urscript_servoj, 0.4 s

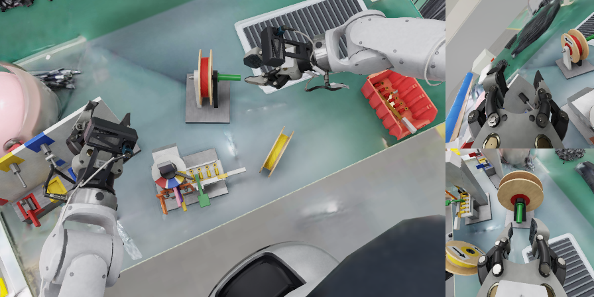R joints -9 -15 -14 -91 -28 -28 -9, 476 -269 148, 54 71 -45, 80 -60 3, 35. L joints 50 -54 -41 -108 76 -1 -22, 524 19 271, 76 -62 -19, -61 -58 -54, 54. Camera 224 2 891, 20 -16 -97, -62 -78 0
servoj([-0.1608, -0.2645, -0.2437, -1.5845, -0.4803, -0.4883, -0.1530]) # right
rq_move(180) # right
servoj([0.8757, -0.9460, -0.7094, -1.8816, 1.3332, -0.0206, -0.3906]) # left
rq_move(140) # left

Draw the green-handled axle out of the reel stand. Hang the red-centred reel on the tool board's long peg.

servoj([-0.2195, -0.2602, -0.2566, -1.6007, -0.4665, -0.4231, -0.2704]) # right
rq_move(182) # right
servoj([0.7182, -1.3150, -0.7310, -1.7506, 1.1685, 0.0447, -0.9276]) # left
rq_move(138) # left
